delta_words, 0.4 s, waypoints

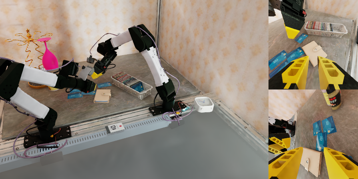R -239 600 1105, -61 58 -54, -13 60 79, 52. L -224 585 974, 51 51 69, 80 0 -60, 21. Camera 694, 0 53 85, 100 0 0

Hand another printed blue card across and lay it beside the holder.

R right 4 up 18 away 2 tipaway 1 tipleft 1 open 1 L right 0 tipaway 0 open 1
